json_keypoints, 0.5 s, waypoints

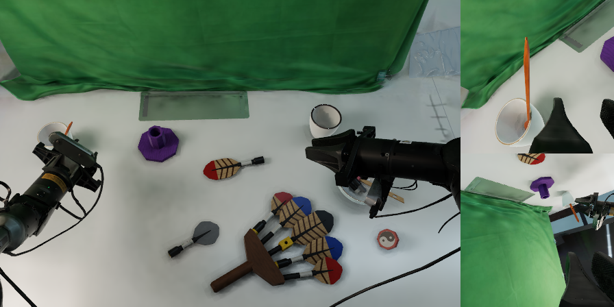R 349 -146 269, 40 80 -45, -80 55 25, 19. L 445 319 109, 87 -12 -49, -38 -78 -49, 41. Camera 12 15 824, 51 -2 -86, -1 -100 2
{"right": {"points": [301.3, -241.6, 323.8, 365.1, -156.7, 264.5, 333.9, -135.4, 274.3]}, "left": {"points": [341.4, 333.3, 167.7, 433.5, 295.7, 94.1, 456.9, 343.3, 124.2]}}

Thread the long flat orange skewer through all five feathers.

{"right": {"points": [301.0, -241.6, 322.9, 364.9, -156.7, 263.7, 333.4, -135.3, 273.5]}, "left": {"points": [322.0, 405.0, 155.5, 424.8, 365.5, 98.8, 443.2, 413.7, 131.4]}}
